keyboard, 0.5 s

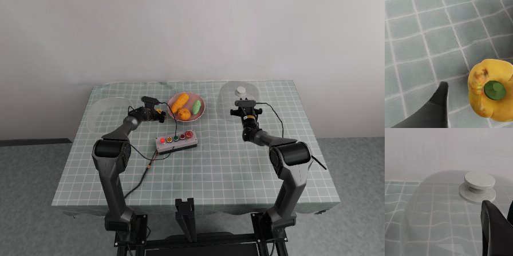R 225 740 621, 0 15 99, 100 -1 0, 17. L -202 831 617, 18 78 60, 95 1 -30, 74. Camera 884, -2 84 54, 100 2 0

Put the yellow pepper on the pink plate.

L> d2 f1 w8
